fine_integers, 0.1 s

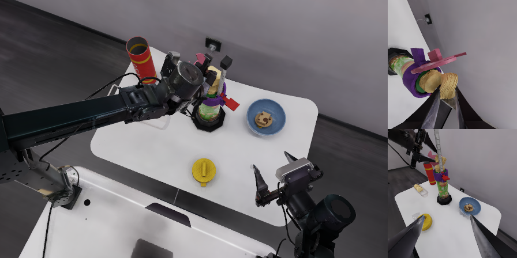R 257 -211 242, 69 64 -34, 68 -73 0, 87. L 407 5 287, 77 -29 -57, 53 -20 82, 26. Camera 75 -68 912, 28 10 -95, 34 -94 0
25725,-21057,24221,-21198,-8379,-14816,8704,40702,511,28698,18587,12813,6777,2615

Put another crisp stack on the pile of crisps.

25743,-21061,24230,-21210,-8365,-14826,8780,40699,406,28325,18655,12787,6661,2448
